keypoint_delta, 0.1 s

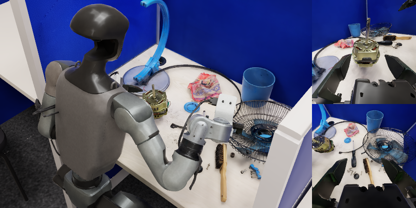R 193 804 795, 21 61 77, 95 6 -31, 82. L -59 896 1004, 99 16 -1, -3 10 -99, 82. Camera 992, 0 67 74, 100 0 0

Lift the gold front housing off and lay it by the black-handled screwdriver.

L508501500501499501500499501
